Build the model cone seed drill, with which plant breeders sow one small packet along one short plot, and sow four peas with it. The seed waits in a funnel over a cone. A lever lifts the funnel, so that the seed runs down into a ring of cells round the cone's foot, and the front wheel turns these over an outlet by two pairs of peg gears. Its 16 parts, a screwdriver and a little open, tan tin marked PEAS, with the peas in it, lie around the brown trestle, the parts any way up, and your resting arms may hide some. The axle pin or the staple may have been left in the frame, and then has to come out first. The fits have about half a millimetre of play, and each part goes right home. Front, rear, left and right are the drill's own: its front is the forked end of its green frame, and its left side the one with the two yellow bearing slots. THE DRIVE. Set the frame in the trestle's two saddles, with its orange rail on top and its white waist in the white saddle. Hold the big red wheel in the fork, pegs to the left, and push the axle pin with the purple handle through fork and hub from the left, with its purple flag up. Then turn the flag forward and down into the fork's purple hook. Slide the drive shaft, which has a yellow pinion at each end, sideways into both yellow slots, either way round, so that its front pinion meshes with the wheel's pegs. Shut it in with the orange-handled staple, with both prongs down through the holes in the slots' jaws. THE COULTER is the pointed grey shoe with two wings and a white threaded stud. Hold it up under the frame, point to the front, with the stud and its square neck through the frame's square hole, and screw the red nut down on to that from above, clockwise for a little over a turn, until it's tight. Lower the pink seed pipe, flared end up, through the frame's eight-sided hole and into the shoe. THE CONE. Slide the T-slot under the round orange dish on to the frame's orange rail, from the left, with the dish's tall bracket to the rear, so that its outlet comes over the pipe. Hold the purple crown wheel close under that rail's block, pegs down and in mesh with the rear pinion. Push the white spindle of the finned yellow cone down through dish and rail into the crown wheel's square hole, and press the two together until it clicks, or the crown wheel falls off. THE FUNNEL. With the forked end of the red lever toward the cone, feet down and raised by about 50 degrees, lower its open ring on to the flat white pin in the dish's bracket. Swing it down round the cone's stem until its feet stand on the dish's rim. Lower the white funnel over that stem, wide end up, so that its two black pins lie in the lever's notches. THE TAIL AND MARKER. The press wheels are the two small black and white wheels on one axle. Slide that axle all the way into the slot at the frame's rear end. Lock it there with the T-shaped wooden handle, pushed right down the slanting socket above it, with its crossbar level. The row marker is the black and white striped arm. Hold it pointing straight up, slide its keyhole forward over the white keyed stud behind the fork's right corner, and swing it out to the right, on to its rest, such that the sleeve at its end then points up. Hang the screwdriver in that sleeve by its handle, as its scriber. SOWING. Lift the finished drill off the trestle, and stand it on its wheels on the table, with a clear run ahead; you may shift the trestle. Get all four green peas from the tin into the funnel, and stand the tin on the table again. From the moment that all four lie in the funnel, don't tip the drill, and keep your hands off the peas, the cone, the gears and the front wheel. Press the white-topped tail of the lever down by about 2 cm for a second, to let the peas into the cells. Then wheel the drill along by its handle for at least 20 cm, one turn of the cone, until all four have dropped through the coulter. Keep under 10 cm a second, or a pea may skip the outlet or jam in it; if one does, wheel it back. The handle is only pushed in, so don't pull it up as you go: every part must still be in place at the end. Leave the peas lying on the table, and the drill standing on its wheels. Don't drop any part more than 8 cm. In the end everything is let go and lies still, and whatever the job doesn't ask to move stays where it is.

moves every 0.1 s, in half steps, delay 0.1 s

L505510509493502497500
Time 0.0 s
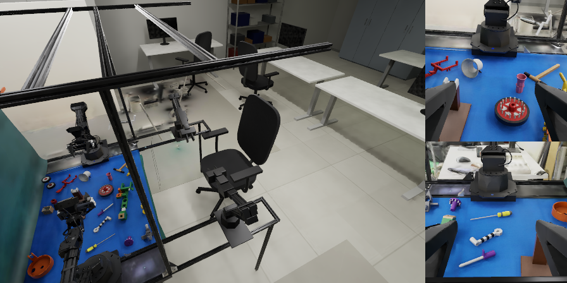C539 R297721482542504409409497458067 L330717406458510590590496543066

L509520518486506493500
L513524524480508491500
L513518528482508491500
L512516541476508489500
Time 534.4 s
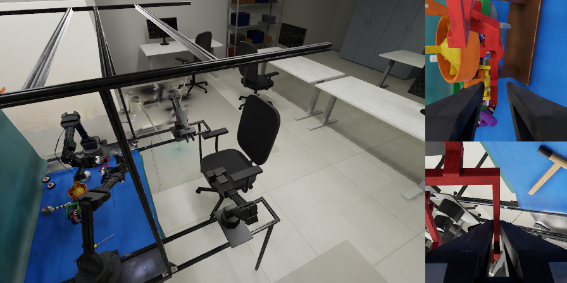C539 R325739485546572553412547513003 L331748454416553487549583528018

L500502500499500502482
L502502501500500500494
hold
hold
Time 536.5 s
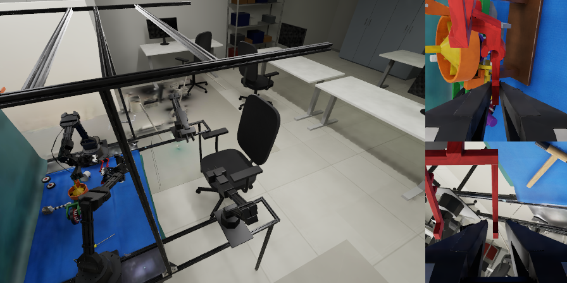C539 R320733482546571553412546515015 L331748454416553487548583528005

R447502473508518515500 L508520521503510488496
R434512476512522521500 L515538543507520477496
R446512479509518518500 L512534536506516478496
R439518480511522519500 L516540536507514477496
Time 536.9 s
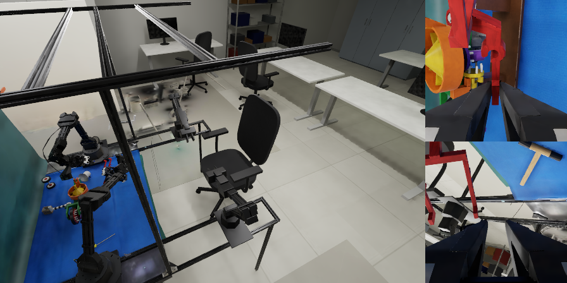C539 R310732478545574551411537525015 L334752459421561496558577526005

R432522481514526522500 L522546542507516470496
R423530486519530526500 L532552550511520463496
R416536487520532527500 L537550553513520462496
R420544496523532526500 L541544555517518464496
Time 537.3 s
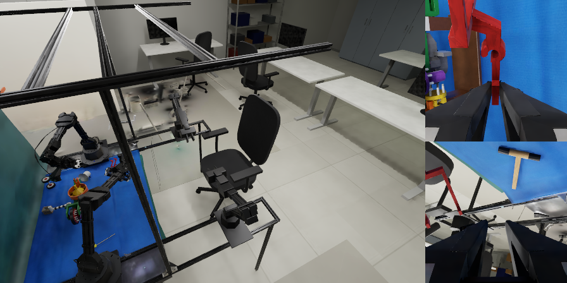C539 R301734476543576548411526539015 L338759465432573506572565522005

R425550500526532525500 L544540556517518464496
R425558504526532524505 L547532560520518463496
R426562507529530523505 L546528562522518464496
R427566510529530523500 L546520562525516465496
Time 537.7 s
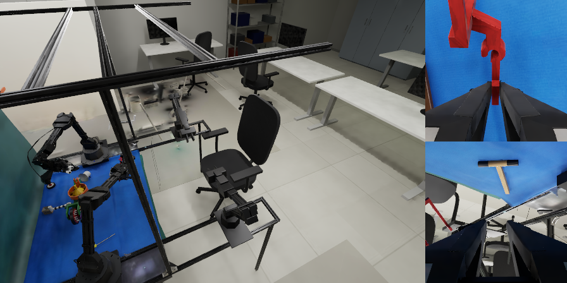C539 R287741475542576550419506558019 L348766476453585523588544518005

R429570515529530523500 L547512564525516465496
R454552514522520515500 L531506543517510477496
R457554517524520514500 L529500542519508478496
R452562522527522517500 L533496551524510474496
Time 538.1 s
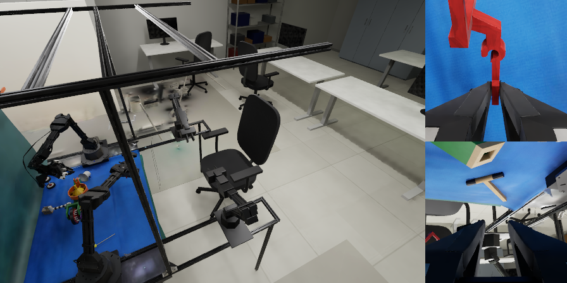C539 R278748476542575552427493568019 L354768483468588535595529515005

R459552521523518513500 L526496543519508478496
R456556523524520514500 L525490545523506480496
R454564531528522515500 L526484552526506477496
R460556528524518514500 L523484544523506480496
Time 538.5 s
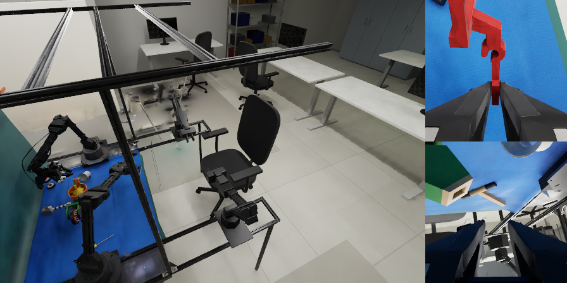C539 R272755478542572555436481574019 L359768490481586546598515513005

R458558533525518512500 L521478545525504481496
R456566541529520514500 L523472550528504478496
R464558538527518513500 L518474546526504481496
R468558545530514512500 L515466549529502481496
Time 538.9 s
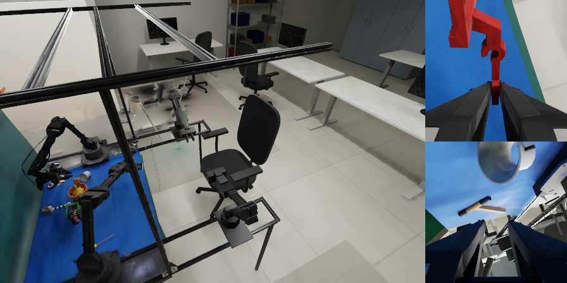C539 R265764482543569558445468577019 L364765498492581558599502511005

R473560553532512511500 L516458556534502479496
R482546542528508507500 L511446561540500477496
R489528528518506504500 L506440562542496476496
R494516517512504503500 L497434558542494476496
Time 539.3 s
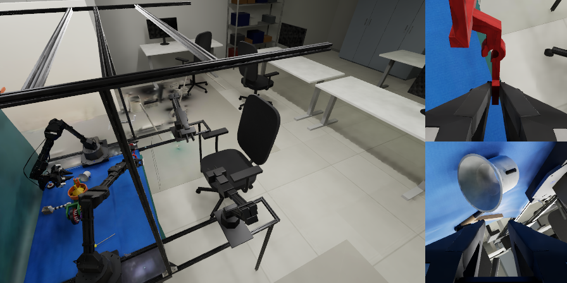C539 R262771487543564564451457576019 L367759506502569572599489508005

R497512516510502502500 L491428557543492478496
R498512514510502502500 L480426552544488481496
R498512514510502502500 L473424547544486481496
R498508510506502501500 L463422542543482483496
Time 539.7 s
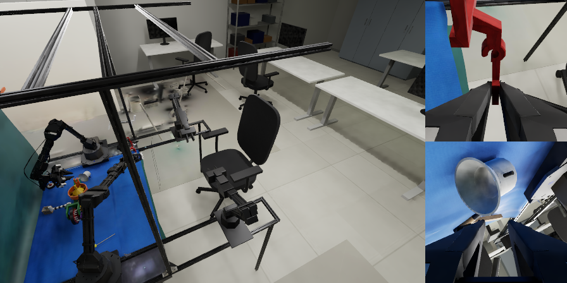C539 R262772488543563565452455575019 L366749515506549587596475508005

R497506507 L456420537542480482496
R498504504 L447422533543478485496
L442424526543476485496
L434428518540474486496
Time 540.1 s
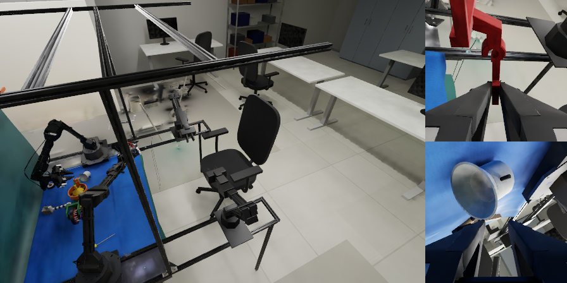C539 R261773489543562566453454575019 L360738520499528596593464511005

L428426512539470487496
L422430505536468488496
L418436501535466488496
L413444492532464489496
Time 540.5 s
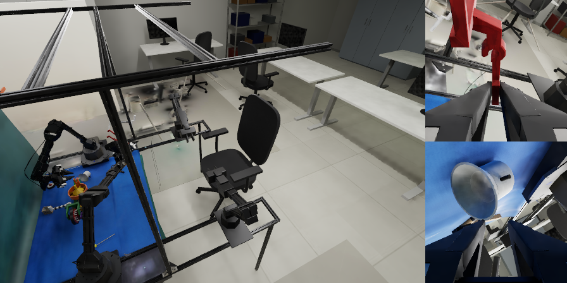C539 R261773489543561566453453575019 L350727522485508599587454517005

L408448485531462490496
L434464489520474494496
L434468485518474495496
L429468478519468493496
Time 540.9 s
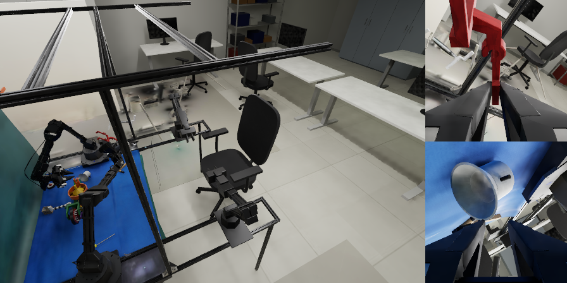C539 R261773489544561566453453575019 L337721520466494594580446525005

L442474482515474496496
L434478476513472495496
L425478467516466494496
L439482474513472495496
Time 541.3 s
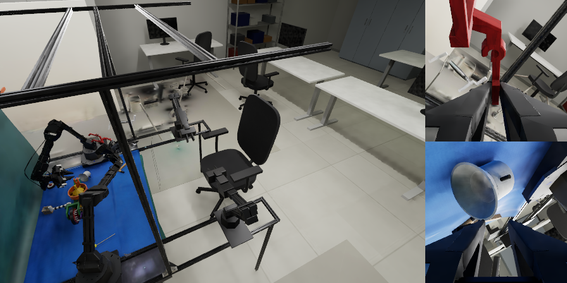C539 R261773489544561566453453575019 L327718516451488586573440533005

L438484468511470494496
L428490460510466494496
L444490469509472495496
L438492462509470495496
